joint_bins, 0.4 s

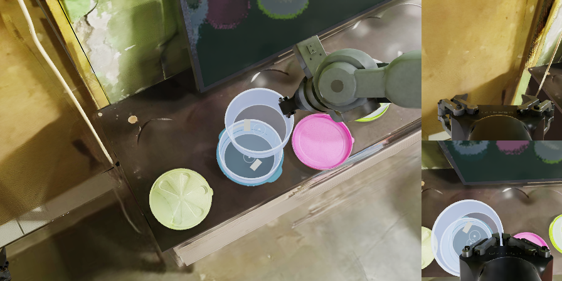R joints 45 25 -109 116 132 -23 44, 443 -310 184, 35 -1 -94, 0 -100 1, 6. L joints 116 -43 -60 -125 -50 33 5, 419 346 228, 78 -21 -58, -26 -97 0, 102. Camera 108 32 1093, 34 -17 -92, -44 -90 0

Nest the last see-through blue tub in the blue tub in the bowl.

122 135 128 135 130 142 136 0 128 128 128 128 128 128 128 255
